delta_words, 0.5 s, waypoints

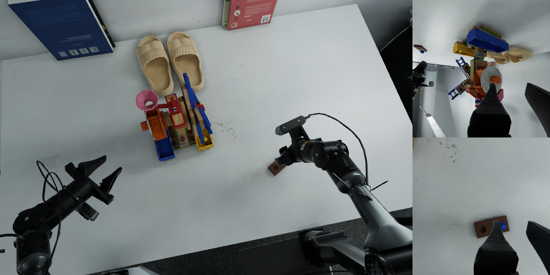R 256 841 218, -11 95 28, 90 -3 43, 42. L -250 739 145, 51 50 70, -81 -1 59, 47. Camera 930, 0 96 29, 100 0 0

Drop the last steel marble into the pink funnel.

R right 11 down 22 near 23 tipnear 3 cw 1 open 1 L right 0 open 1
